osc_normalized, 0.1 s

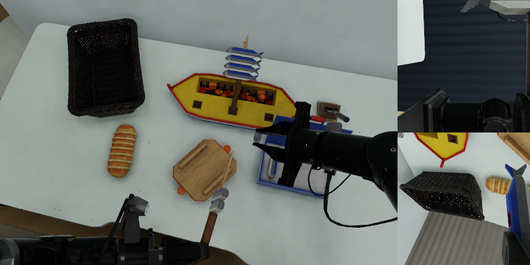R 341 -87 273, 24 70 -68, -94 1 -33, 19. L 122 -16 293, 30 -94 -14, -2 -15 99, 14. Camera 116 -16 823, 36 8 -93, 23 -97 0

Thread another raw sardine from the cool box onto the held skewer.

[-0.003, 0.032, 0.040, 0.080, 0.074, -0.005, 0.84, 0.000, 0.000, 0.000, 0.000, 0.000, 0.000, 1.00]
